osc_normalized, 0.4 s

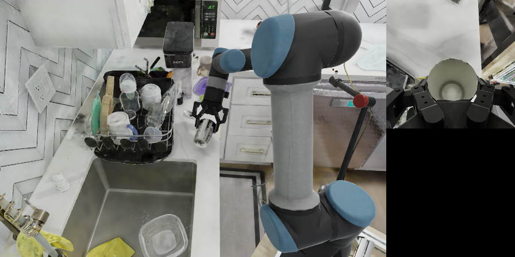R 518 -82 77, -25 60 -76, -92 -38 0, 62. Camera 48 516 814, 48 -53 -70, -74 -67 0

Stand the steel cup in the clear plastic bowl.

[-0.313, 0.534, 0.158, -0.566, -0.181, -0.038, 0.47]
